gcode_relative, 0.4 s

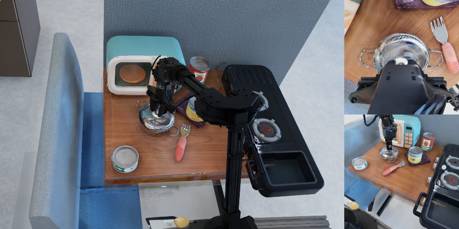R 366 105 67, -1 -1 -100, -74 -67 1, 17. Camera -210 242 743, 63 -19 -76, -10 -98 17

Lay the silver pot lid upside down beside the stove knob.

G91 G1 X-1.6 Y-16.0 Z10.4 A-1.1 B0.0 C-0.6 S0.0
